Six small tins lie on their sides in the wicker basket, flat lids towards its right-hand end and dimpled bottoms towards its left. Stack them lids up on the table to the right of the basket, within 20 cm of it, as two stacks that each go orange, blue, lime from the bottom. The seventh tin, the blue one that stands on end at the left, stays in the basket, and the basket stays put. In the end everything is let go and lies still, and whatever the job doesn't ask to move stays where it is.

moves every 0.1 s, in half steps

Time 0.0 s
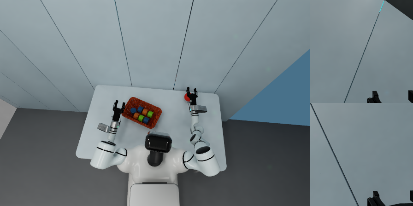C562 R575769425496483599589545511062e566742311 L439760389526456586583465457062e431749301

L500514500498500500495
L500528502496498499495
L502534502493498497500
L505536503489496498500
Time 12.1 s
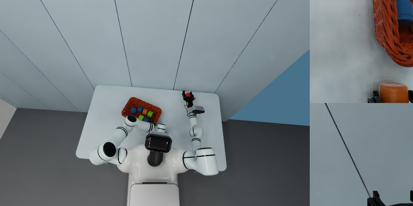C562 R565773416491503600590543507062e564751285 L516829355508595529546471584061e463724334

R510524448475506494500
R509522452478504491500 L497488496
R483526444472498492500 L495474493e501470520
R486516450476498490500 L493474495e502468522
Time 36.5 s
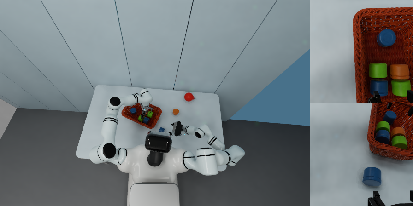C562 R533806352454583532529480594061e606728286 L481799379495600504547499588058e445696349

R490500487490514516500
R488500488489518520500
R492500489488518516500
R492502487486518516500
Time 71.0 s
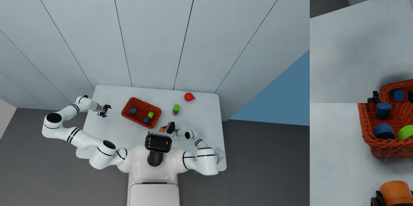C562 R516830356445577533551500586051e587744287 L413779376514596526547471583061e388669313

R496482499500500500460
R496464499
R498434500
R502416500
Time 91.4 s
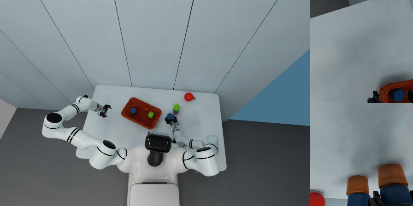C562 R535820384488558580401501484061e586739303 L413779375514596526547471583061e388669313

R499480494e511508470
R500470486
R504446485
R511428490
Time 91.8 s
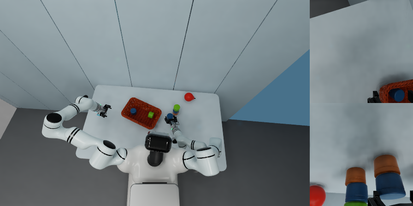C562 R534812381487559580401500484061e589739299 L413779375514596526547471583061e388669313

R505444493494512513500e524492484
R500468498490522524500e505504483
R491488493484524529500
R481490493484524529500
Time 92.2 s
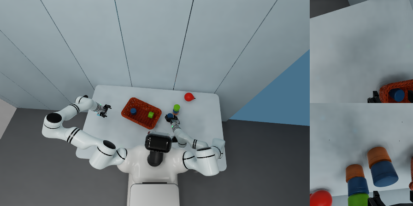C562 R534806381489563577401484499061e591738298 L413779375514596526547471583061e388669313

R477490498484526529500
R473492496485524531500
R473492496487524530500
R477492496486524529500
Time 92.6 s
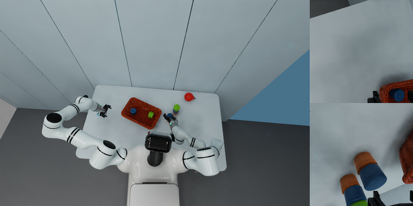C562 R530804380489568572409465519061e587740298 L413779375514596526547471583061e388669313

R475496494484524529500
R475496496484524529500
R473496496485524531500
R473494496485524531500
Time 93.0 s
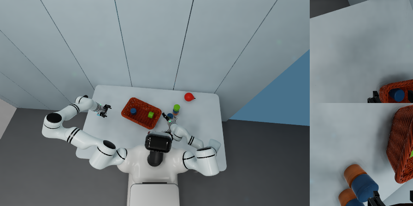C562 R526804380487573567423450540061e583743298 L413779375514596526547471583061e388669313

R475496494484524529500
R475498494484524529500
R473498494484524529500
R475498494484524529500
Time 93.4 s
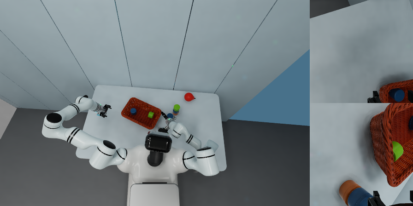C562 R521803379482577561443441558061e579744298 L413779375514596526547471583061e388669313

R475500494484526529500e491500509
R477502494484526529500e496498511
R477498498486522527500
R480498499486524529500
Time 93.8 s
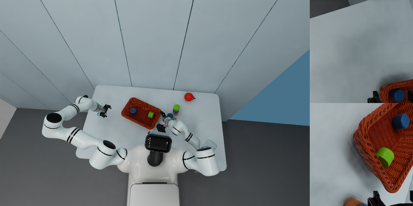C562 R516803378477579557468439573061e577745298 L413779375514596526547471583061e388669313

R475500496484524529500
R477502494484524529500e499498506
R477502494484524529500e506496509
R480498499486522527500
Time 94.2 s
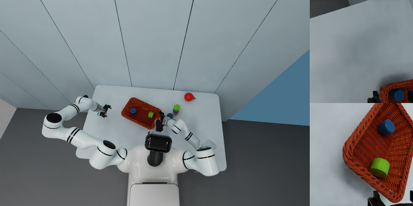C562 R512803377470580552495444583061e576745298 L413779375514596526547471583061e388669313

R482498501486524529500
R477500498486522529500
R485502496491514518500e509494509
R487502496492514515500e516490512
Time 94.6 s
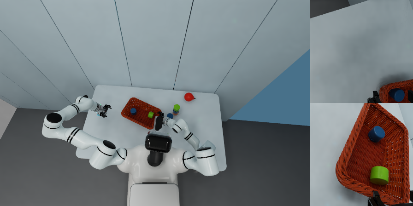C562 R507803376464579550516452586061e575746297 L413779375514596526547471583061e388669313

R492498503491518518500
R494500503492516515500
R488500498491516520500
R485502496488520524500e510498498
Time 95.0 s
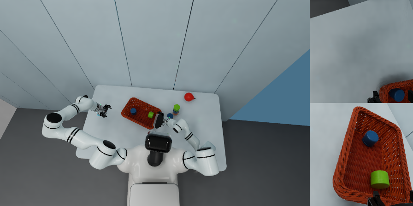C562 R505803376460577550533462586061e575746297 L413779375514596526547471583061e388669313

R490502500491514518500e517492507
hold
R505498505
hold
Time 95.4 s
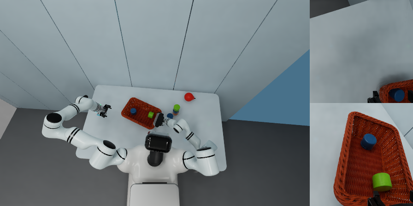C562 R505803376458576549538466586061e576745298 L413779375514596526547471583061e388669313

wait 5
R484520515498502502500
R470544529
R461554533
R471532519e486488539
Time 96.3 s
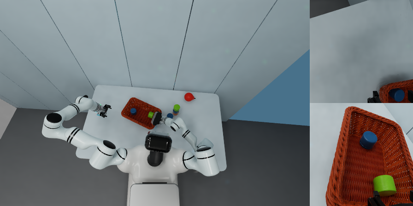C562 R500811381457576549540467586061e572745302 L413779375514596526547471583061e388669313

R467528520e485484545
R465536536
R472530527
R471524519
